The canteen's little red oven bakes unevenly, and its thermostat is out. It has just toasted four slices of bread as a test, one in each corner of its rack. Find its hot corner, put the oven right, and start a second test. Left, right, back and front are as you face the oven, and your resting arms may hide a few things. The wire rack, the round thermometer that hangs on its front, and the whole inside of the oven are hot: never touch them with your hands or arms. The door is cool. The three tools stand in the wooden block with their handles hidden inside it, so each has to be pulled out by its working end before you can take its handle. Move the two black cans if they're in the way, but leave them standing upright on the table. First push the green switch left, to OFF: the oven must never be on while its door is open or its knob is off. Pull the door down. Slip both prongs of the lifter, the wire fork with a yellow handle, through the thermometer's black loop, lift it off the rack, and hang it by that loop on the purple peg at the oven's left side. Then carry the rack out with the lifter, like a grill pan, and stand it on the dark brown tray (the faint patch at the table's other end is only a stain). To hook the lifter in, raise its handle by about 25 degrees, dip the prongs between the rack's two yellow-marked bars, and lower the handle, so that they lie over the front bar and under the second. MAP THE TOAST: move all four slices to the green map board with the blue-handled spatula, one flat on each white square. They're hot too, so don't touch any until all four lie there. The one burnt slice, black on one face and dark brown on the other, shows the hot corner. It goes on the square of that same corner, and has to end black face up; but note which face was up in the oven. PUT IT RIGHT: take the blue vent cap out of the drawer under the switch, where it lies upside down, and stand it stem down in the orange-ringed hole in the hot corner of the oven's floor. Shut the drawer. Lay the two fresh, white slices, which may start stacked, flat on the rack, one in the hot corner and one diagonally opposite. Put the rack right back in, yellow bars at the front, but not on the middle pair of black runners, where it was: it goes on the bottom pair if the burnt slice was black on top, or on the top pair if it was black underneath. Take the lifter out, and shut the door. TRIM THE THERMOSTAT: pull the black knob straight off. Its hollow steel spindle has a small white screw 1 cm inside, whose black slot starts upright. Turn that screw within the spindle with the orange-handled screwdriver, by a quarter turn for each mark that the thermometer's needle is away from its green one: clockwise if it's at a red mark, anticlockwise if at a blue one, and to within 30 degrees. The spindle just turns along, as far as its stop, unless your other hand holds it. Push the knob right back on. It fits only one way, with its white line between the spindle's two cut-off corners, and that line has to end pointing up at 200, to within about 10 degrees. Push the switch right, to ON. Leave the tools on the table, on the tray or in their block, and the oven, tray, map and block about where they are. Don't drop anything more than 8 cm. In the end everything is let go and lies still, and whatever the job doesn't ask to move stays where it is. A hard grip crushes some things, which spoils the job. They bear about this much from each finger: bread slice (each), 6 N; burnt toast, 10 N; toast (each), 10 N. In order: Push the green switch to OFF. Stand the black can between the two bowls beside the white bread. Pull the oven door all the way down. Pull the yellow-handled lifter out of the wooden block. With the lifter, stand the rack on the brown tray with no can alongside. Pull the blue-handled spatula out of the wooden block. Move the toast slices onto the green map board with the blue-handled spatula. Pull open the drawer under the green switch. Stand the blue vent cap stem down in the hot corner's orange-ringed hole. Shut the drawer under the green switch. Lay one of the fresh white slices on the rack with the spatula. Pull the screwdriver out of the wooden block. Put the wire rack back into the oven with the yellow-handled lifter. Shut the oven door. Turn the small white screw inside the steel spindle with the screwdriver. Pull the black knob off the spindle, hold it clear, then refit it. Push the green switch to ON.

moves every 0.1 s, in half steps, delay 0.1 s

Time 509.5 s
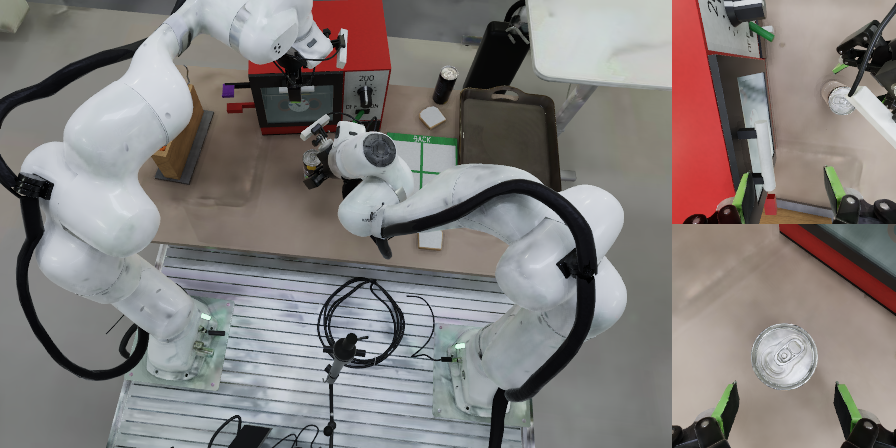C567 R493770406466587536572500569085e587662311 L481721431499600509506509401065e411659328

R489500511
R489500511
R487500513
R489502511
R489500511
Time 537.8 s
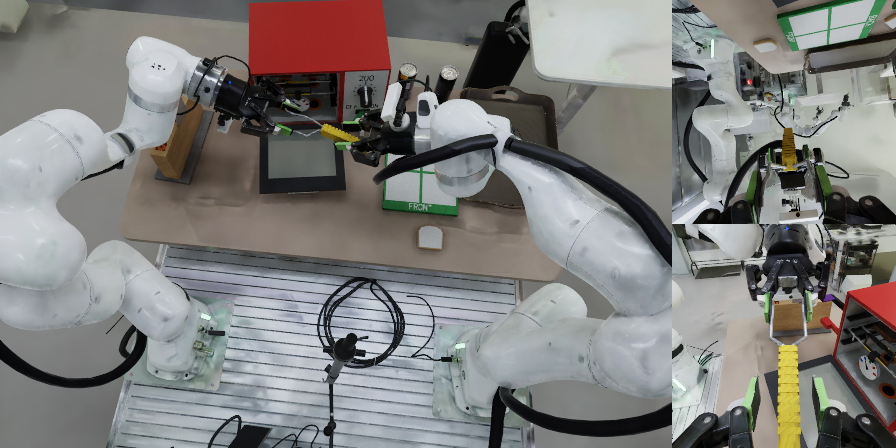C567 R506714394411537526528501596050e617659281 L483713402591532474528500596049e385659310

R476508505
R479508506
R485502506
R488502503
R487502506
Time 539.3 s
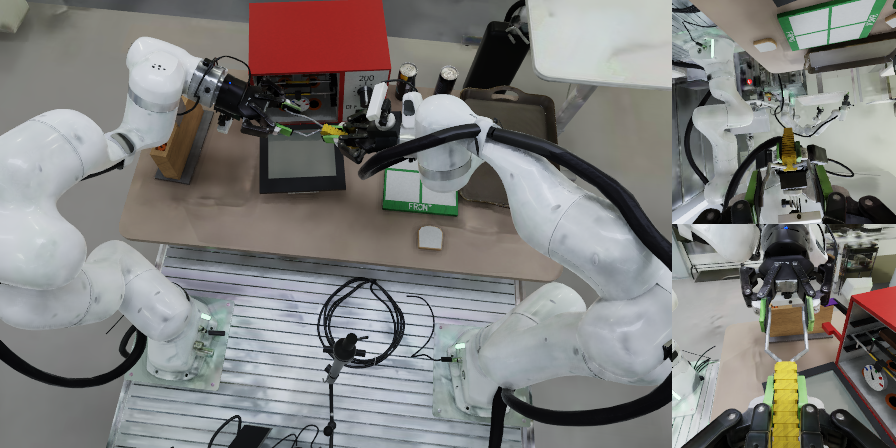C567 R499716396410536526528501596020e613658286 L483713402591531473528500596049e385659310

R500500498500500500481
R500500498
R500500498
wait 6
L500500500500500498519
L500500500500500498519
L500500500500500498519
L500502498500502500512
R503498506 L502500496
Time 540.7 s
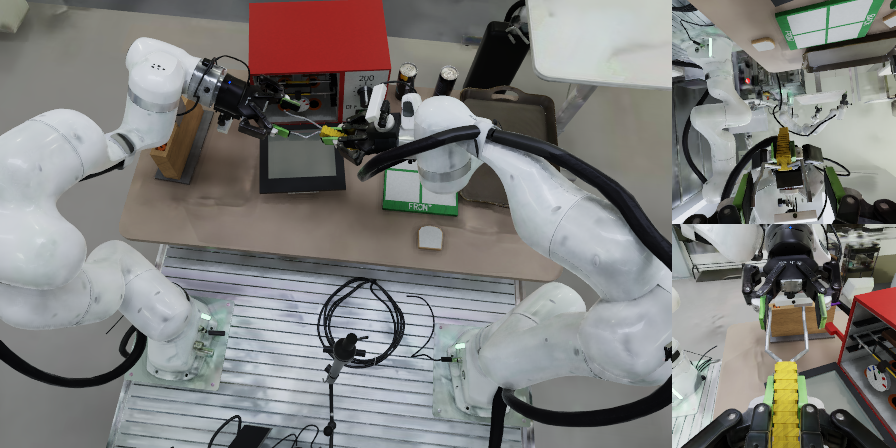C567 R499717395410536525527501596020e613658286 L483713402592531474527500596068e385659310

R501498506
R500498504
hold
hold
hold
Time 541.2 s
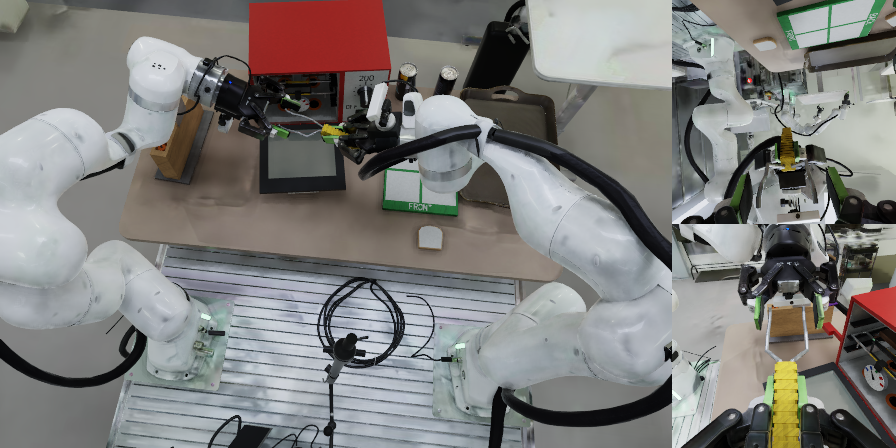C567 R499716396410536526528501596020e613658286 L483713402591531473528500596068e385659310

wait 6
L475492507
L449484514
R484504504498494496490 L428484520503498508518
R468506505497488490490 L430494520504498516518
R465508510495488490490 L443500516504498518515
R455510515492488483490 L443508516507498523506
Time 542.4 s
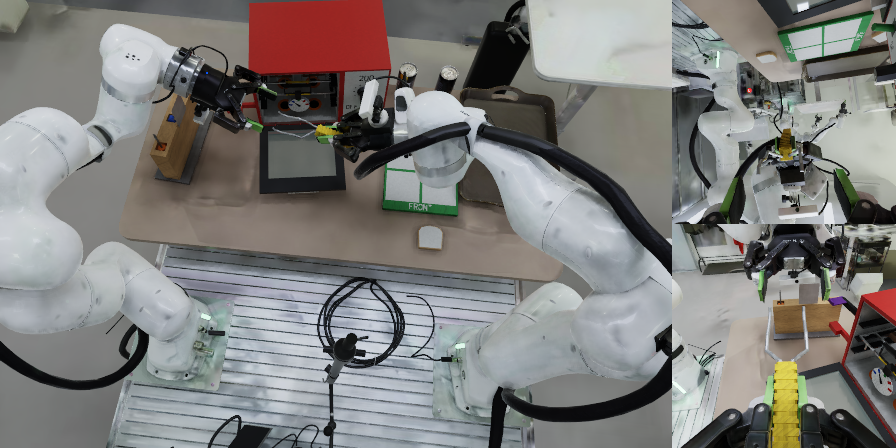C567 R494717397411540519522502598020e609658290 L468712406589539475527500596086e383659307

R443514516491486475490 L440518519509496531500
R453508515494490481490 L461510512508496521500
R472510519494504481490 L461510514506496521500
R492516519493512475490 L450522520507496529500
R488514519495520468490 L433520530510496537500
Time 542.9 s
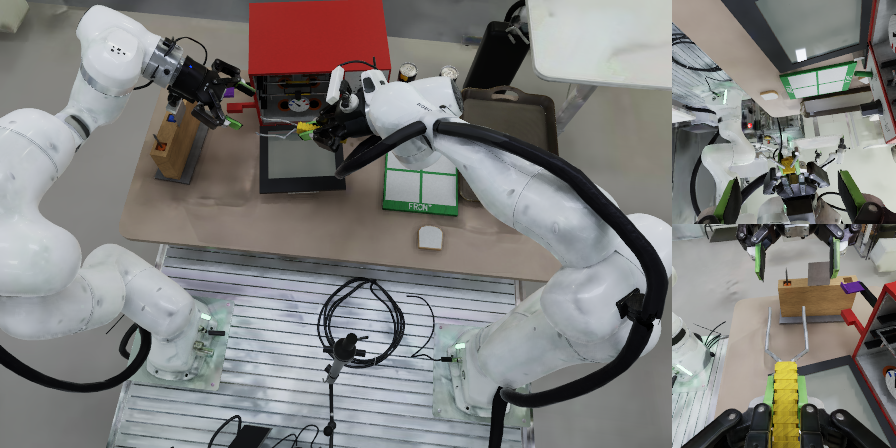C567 R486721401420559514520504598020e601658298 L454716411577561482524499597086e384659305

R490518523495524472490 L435518527510496537500
R511520523497528476490 L439522527510496537500
R514514519498530478490 L437520531510496535500
R507508509501520488490 L464510518504498520500
R507510507501520490490 L464512522504498522500
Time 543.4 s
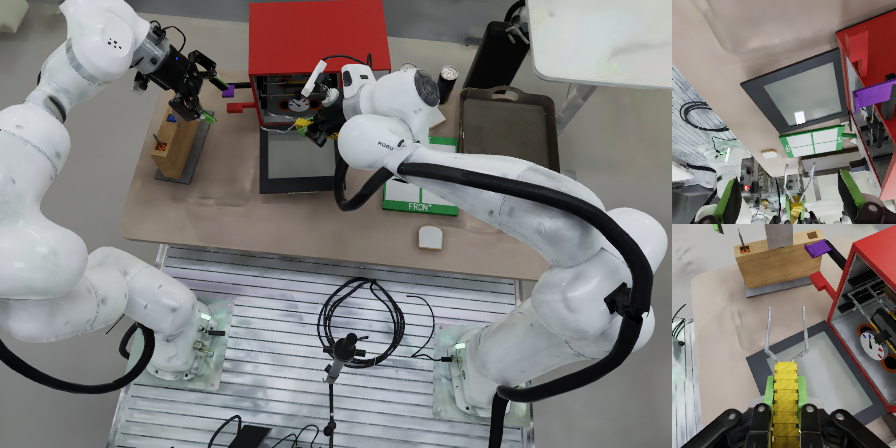C567 R485725406438574527542501591020e598658299 L438721417557581490521497598086e386659304

R513512513501526488490 L452518525507498529500
R511510509501520488490 L460512522507498523500
R504510504501520492490 L462510520504498522500
R511510513501528492490 L449518528505496528500
R509510509503522492490 L459512527505498524500
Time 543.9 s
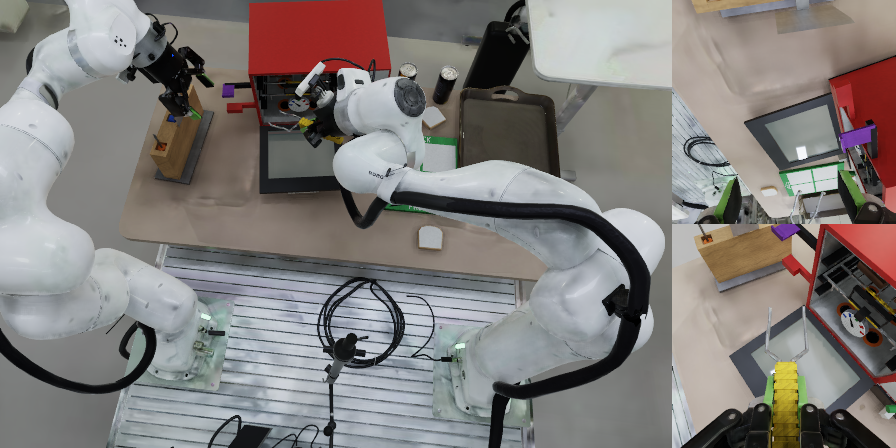C567 R489728409452579539560498580020e597658299 L426725423537593495520497598086e389658306

R502510504504520496490 L462514524502498522500
R509510509504526496490 L449518530503498528500
R509510507505524493490 L455514529505498524500
R500510502504522496490 L461514528504498520500
R503508508504524498490 L449518530503498524500
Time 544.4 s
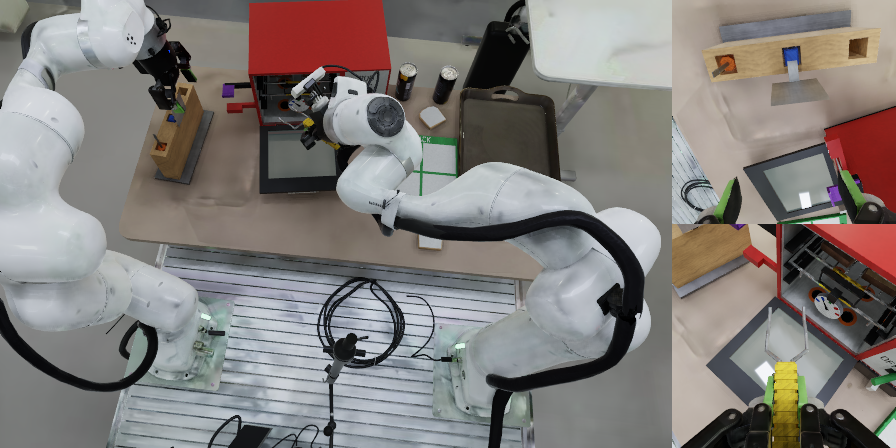C567 R490731410464579548574493567020e596658300 L415728429518598498519498598086e392658310

R503510508506522497490 L449518532503498524500
R497512506506526499490 L461514530502498520500
R499514508506534501490 L461514526502500520500
R491516507510536503490 L474510517501500512500
R484518504511534505490 L497502508
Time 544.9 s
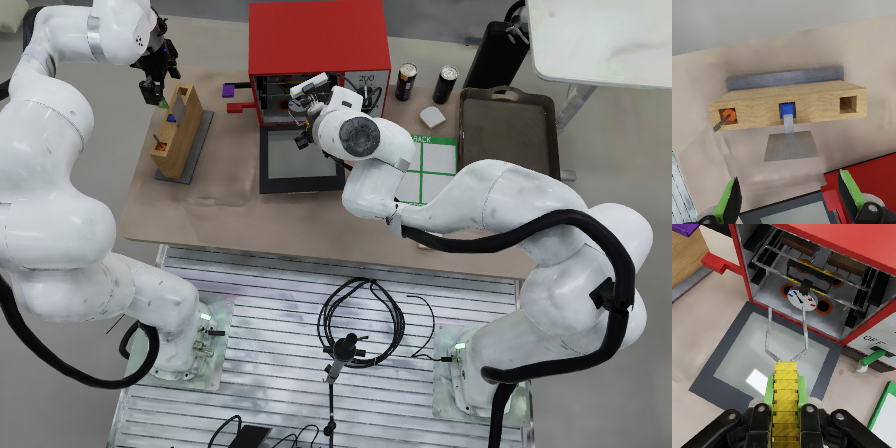C567 R490735412479577560589491544020e593659302 L403733435500600500518500598086e394657314

R482518504513534509490 L506498501
R478516504513532509490
R482510502509518505490
R484508500507514505490
R486504502507514507490
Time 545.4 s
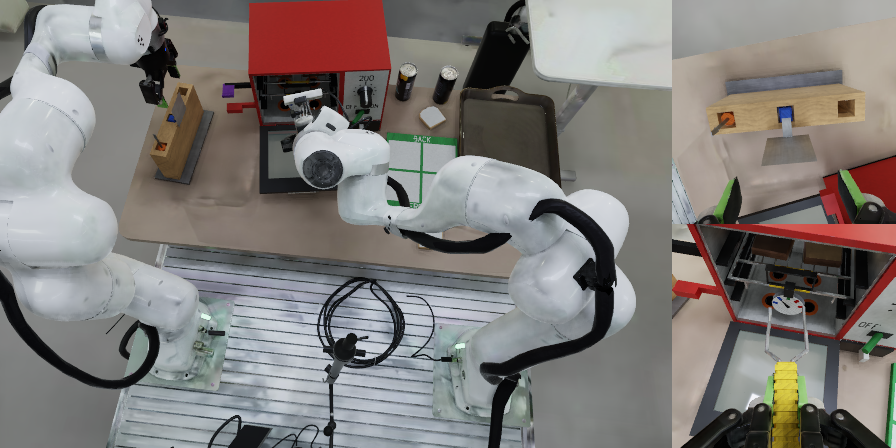C567 R487738413489571570598494521020e589661308 L404733435500600500518500598086e395657315

R482510498507514507490
R482508498505510506490
R490502501504506504490
R490506497504508504490
R488506497507510505490
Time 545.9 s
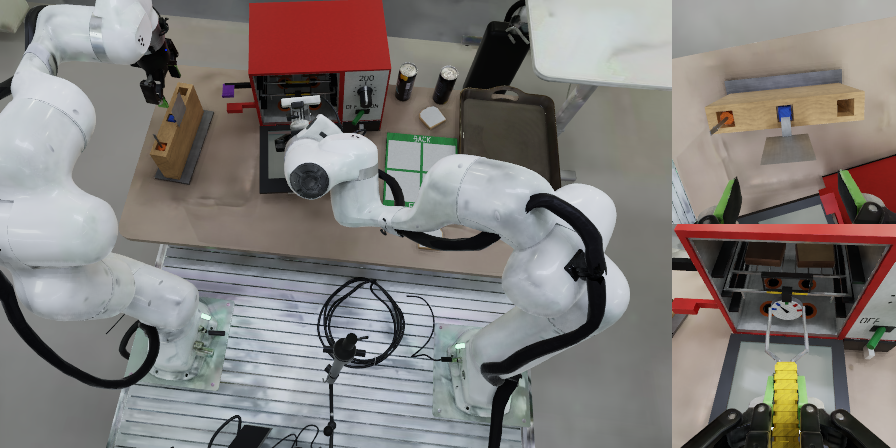C567 R484740413493567574599498511020e587662310 L404733435500600500518500598086e395657315

R486506498507510505490
R490504497504504502490
R496500498
hold
hold
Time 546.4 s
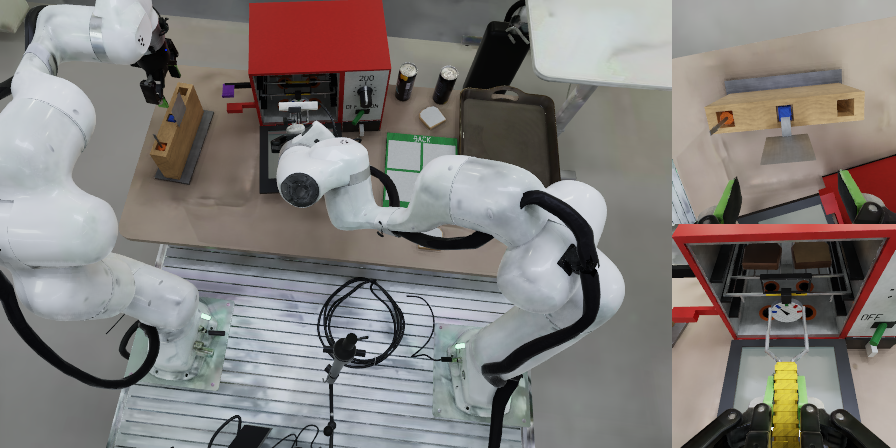C567 R482741413495564577600500507020e585663313 L404733435500600500518500598086e395657315

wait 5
R498500518 L498520500
R498500538498500502490 L498542498
R494502555 L500556498
R492504557 L500554498
R492502551 L500542500
R491500549 L498540500
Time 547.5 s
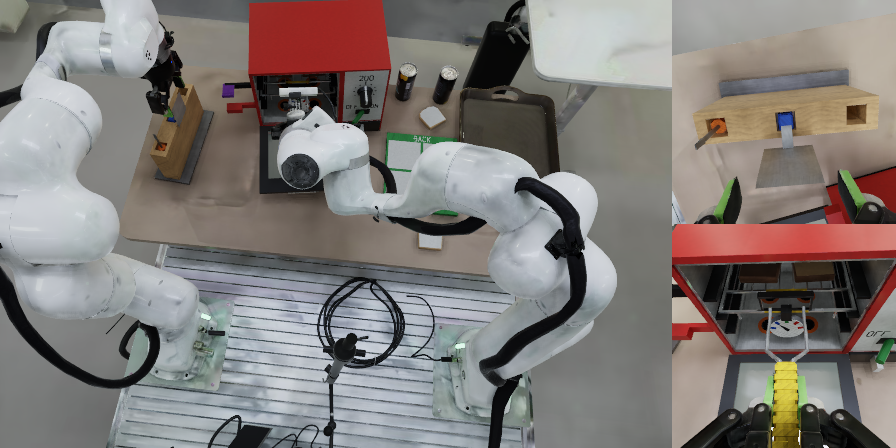C567 R482741424495565576600500506020e584665318 L404744435500600500518500598086e395657316

R495490531 L500522500500500500460
R497480510 L500506500500500500460
R500474496 L500496500500500500460
R502476496 L500498498498500500460
R502488480 L500500496498500500460
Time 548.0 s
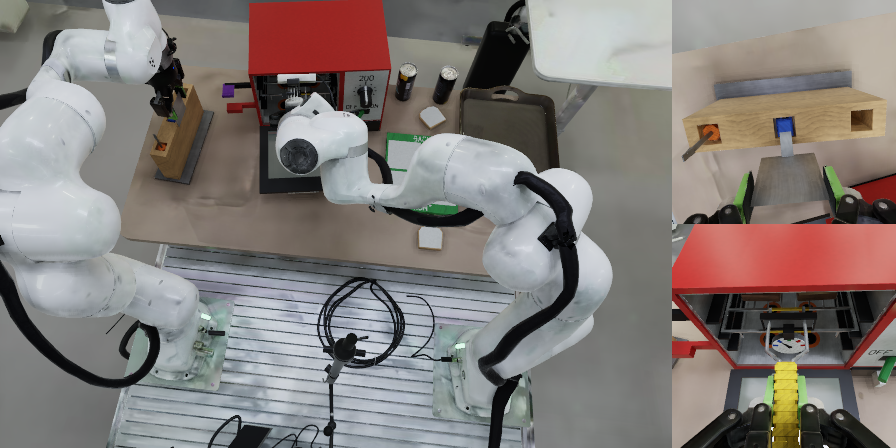C567 R481737428494565576600501507020e583665319 L404747436500600500518500598063e395657317

R502496462 L500500498500500500460
R506502443 L500500498500500500460
R508500443
R493498440504502502490
R479494436506502501490
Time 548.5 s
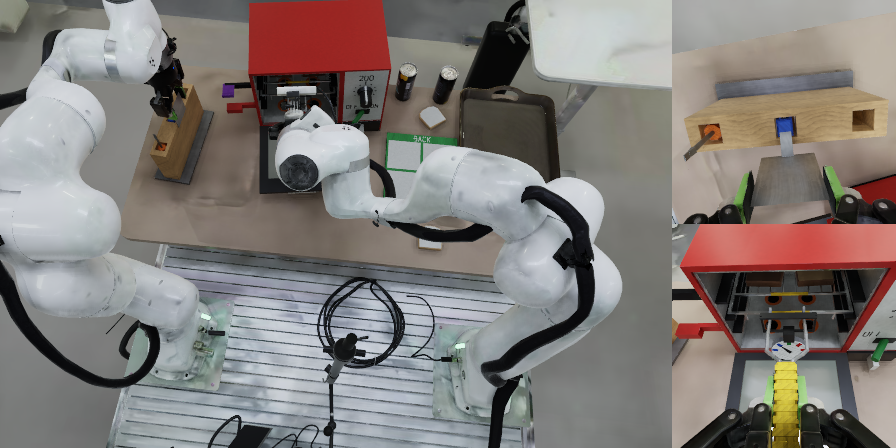C567 R481736416494564576600501507020e585663313 L404747435500600500518500598063e395657317

R481496454506502501490
R468492479
R447490496
R441492492
R442492486
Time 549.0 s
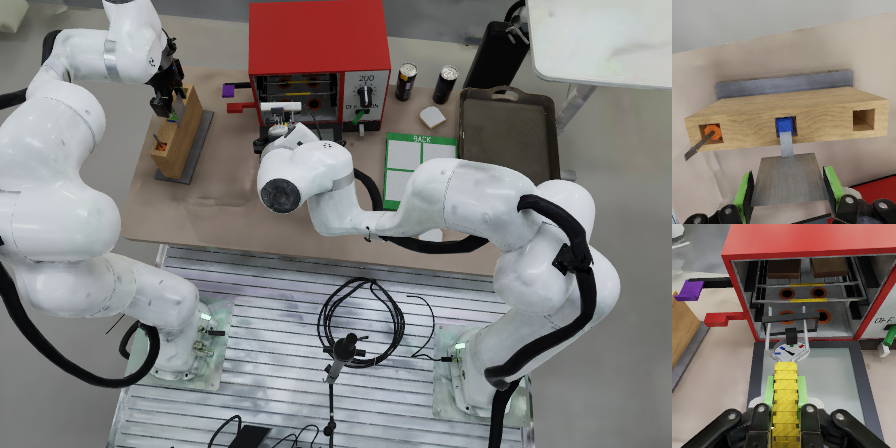C567 R470734407494563578600501506020e581664313 L404747435500600500518500598063e395657317

R444488486
R446490486502498500490
R444494484
R442492484502502500490
R446492484
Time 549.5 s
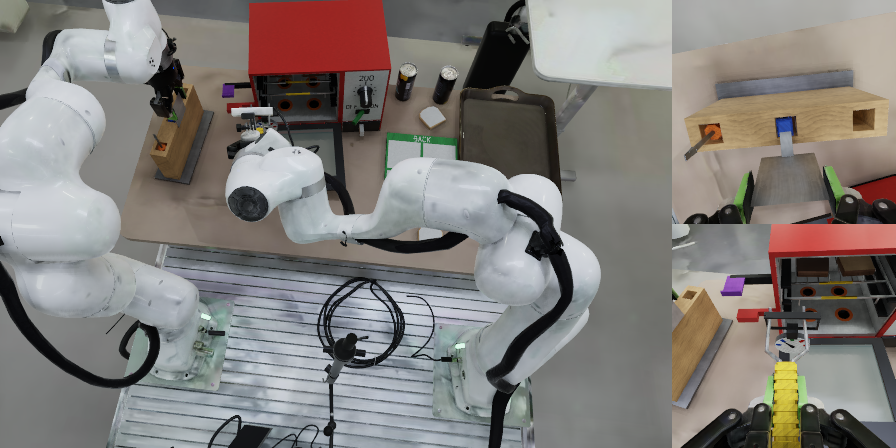C567 R457732403494562578600501507020e574669318 L404747435500600500518500598063e395657317

R449494496
R459492509
R457492513
R462494504
R476494505
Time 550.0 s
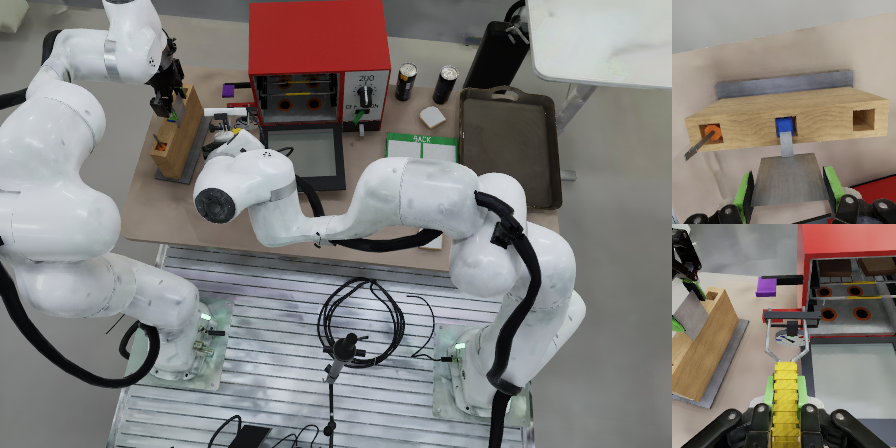C567 R445731402495562578600501506020e565675321 L404747435500600500518500598063e395657317

R483496508
R485498510
R483496510
R485496508502500500490
R485496508
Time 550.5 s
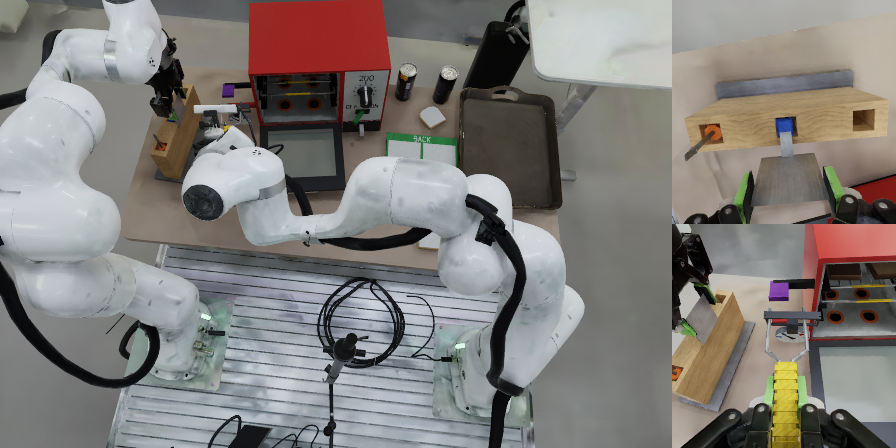C567 R442730404495562579600501506020e561678323 L404747435500600500518500598063e395657317

R485498508
R487496507
R493498507
R496500504
hold
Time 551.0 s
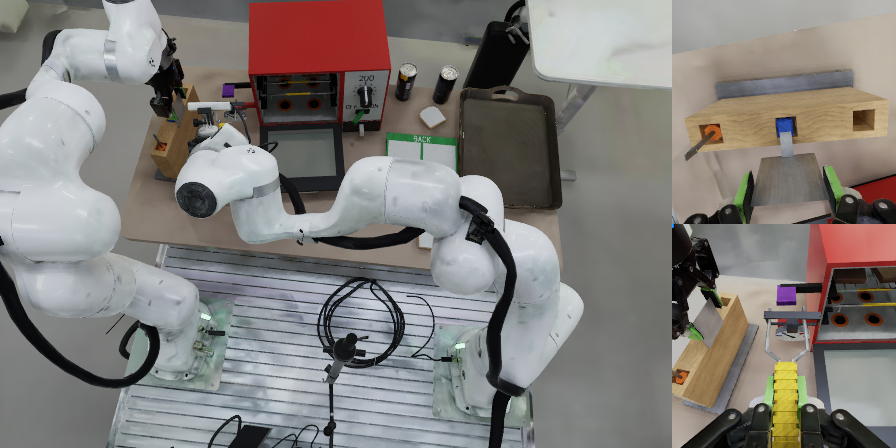C567 R440729405495562579600501506020e559680324 L404747435500600500518500598063e395657317

hold
hold
hold
hold
hold
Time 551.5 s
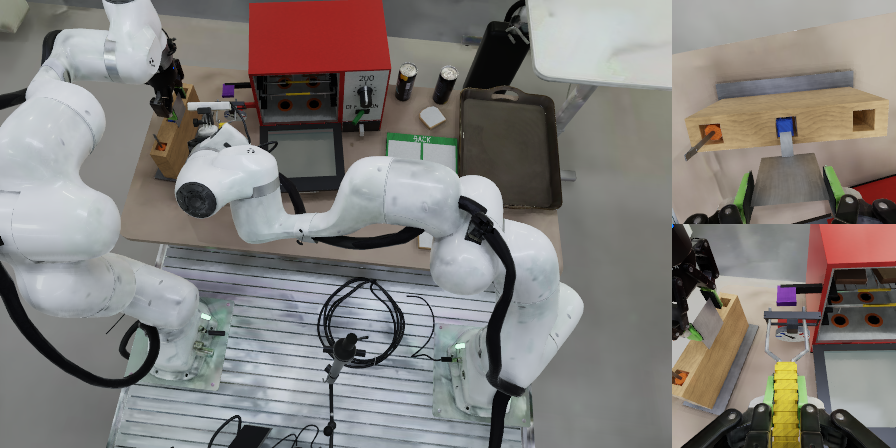C567 R439729405495561579600501506020e559680324 L404747435500600500518500598063e395657317

hold
hold
hold
hold
hold
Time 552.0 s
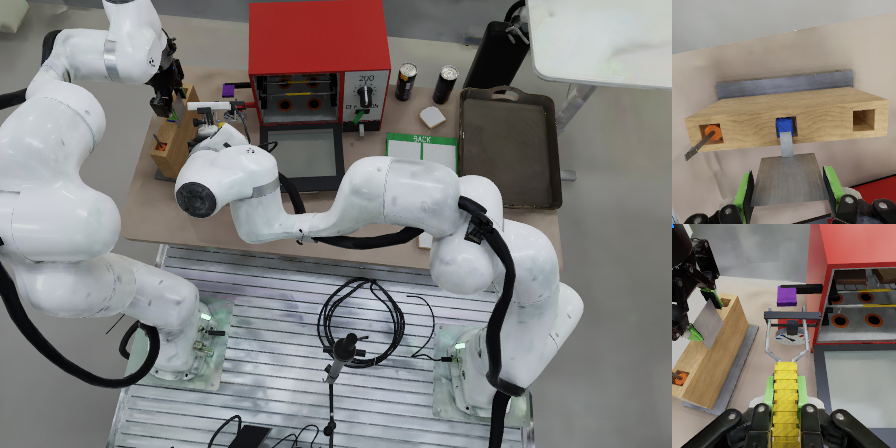C567 R439729405495561579600501506020e559680324 L404747435500600500518500598063e395657317

hold
hold
hold
hold
hold
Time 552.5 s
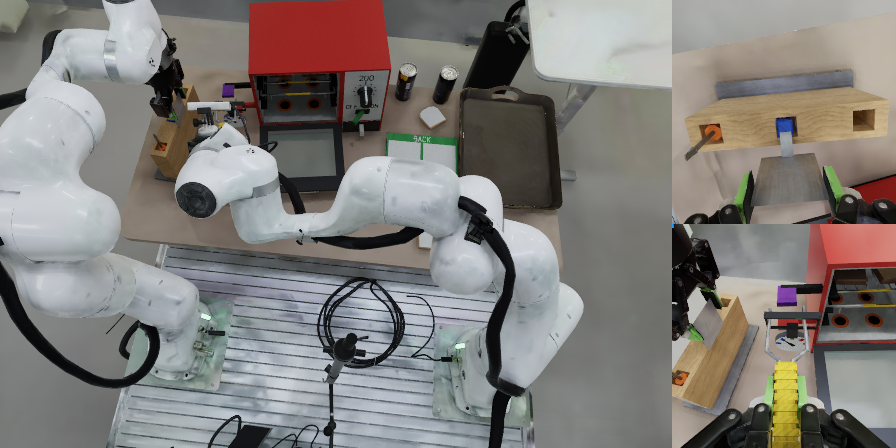C567 R439729405495561579600501506020e559680324 L404747435500600500518500598063e395657317

hold
hold
hold
hold
hold
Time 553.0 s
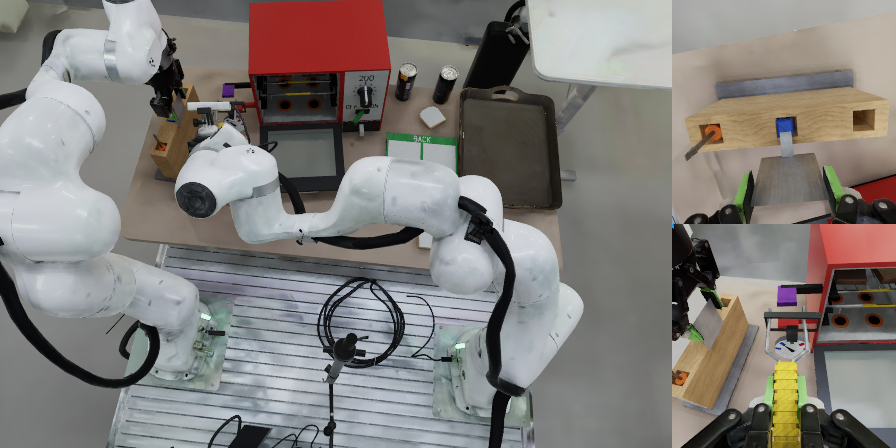C567 R439729405495561579600501506020e559680324 L404747435500600500518500598063e395657317

hold
hold
hold
hold
hold
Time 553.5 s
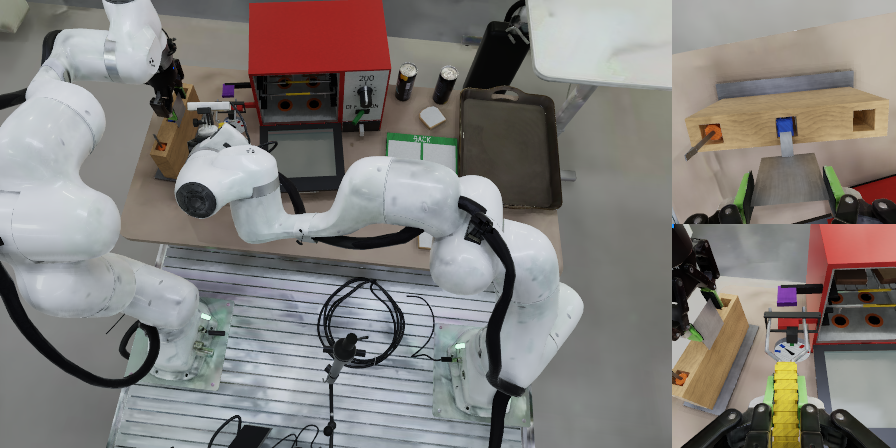C567 R439729405495561579600501506020e559680324 L404747435500600500518500598063e395657317

hold
hold
hold
hold
hold
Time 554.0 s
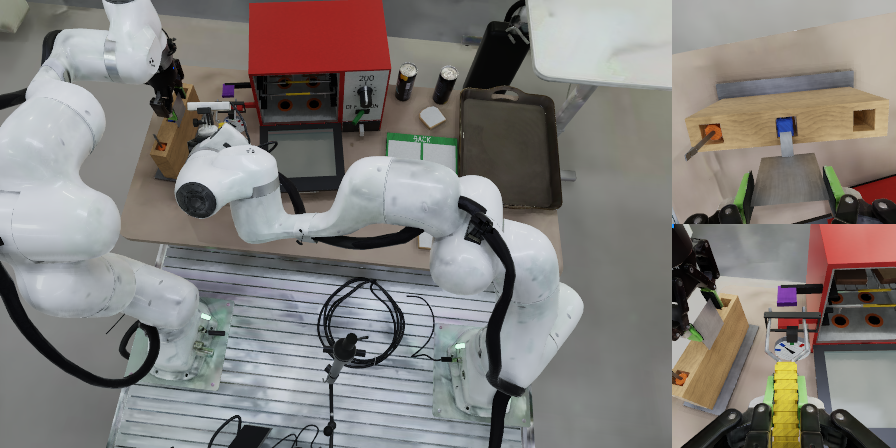C567 R439729405495561579600501506020e559680324 L404747435500600499518500598063e395657317

hold
hold
hold
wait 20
R500500514 L500472502
R497500528502498500490 L500442502
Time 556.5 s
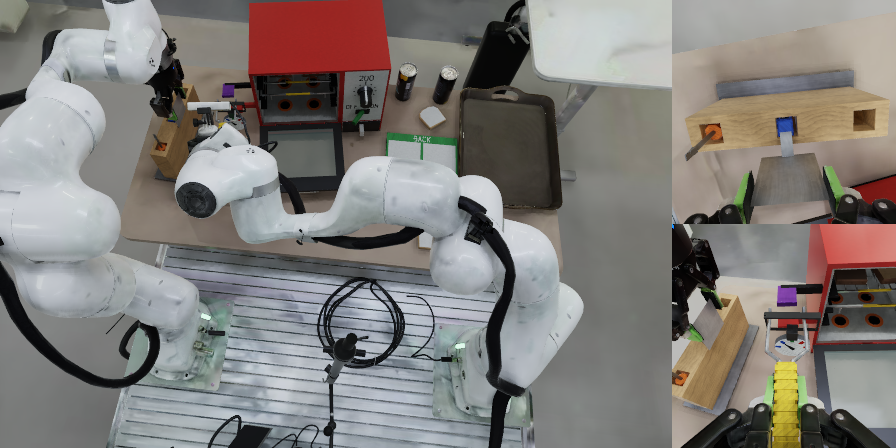C567 R439729406495561579600501506020e559681324 L404746435500600499518501598063e395657317

R496500533 L500416502
R495500527 L502418502
R496498521 L500426504
R498498514 L502450504
R498500516502500500490 L500446504
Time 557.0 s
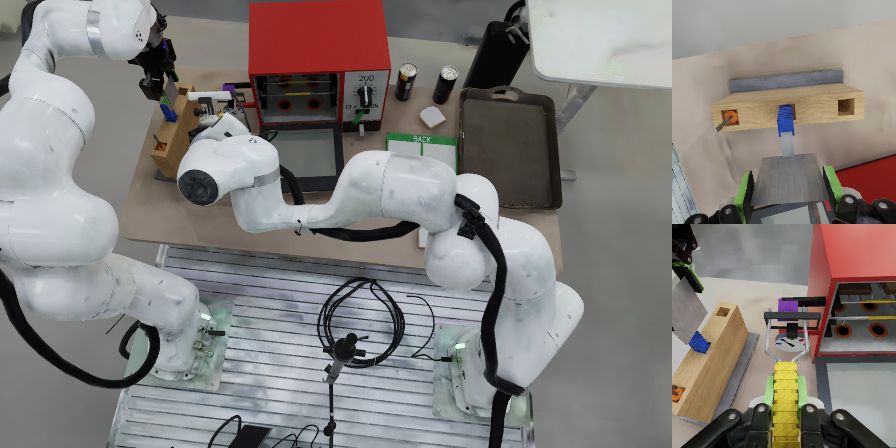C567 R439730413494561579600501507020e558683326 L404727435500600499517501598063e395657315

R498498518 L502440504
R497498525 L500420504
R496500517 L500446504
R497512506 L501458506
R500522498 L503452508
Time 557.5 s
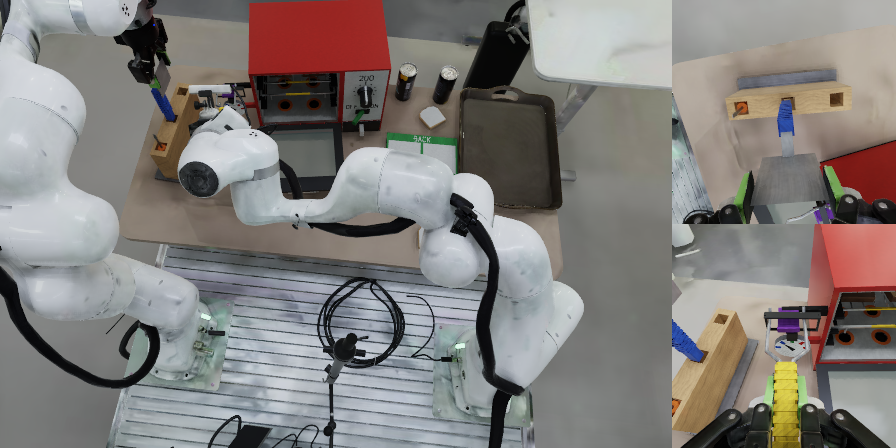C567 R438730416494560580600501507020e557685328 L404715434500600499517501598063e395657316

R500530498 L501456508502548500490
R500528500 L501480506502596500490
R503514473 L497506508502606500490
R503504473 L497500508502566500490
R505496455 L499494506502566500490
